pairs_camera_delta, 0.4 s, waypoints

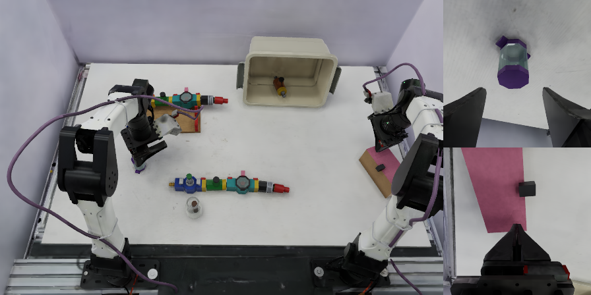R 468 -2 1008, -7 29 96, -96 24 -14, 0. L -258 22 1016, -1 53 85, 51 73 -45, 61. Camera 954, 1 -52 -85

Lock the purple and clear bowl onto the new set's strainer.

R: position x=-3 y=-2 z=-5 rotation rx=-0.5 ry=-0.7 rz=+0.3 | L: rotation rx=-0.1 ry=+0.0 rz=+0.1 grip=+1
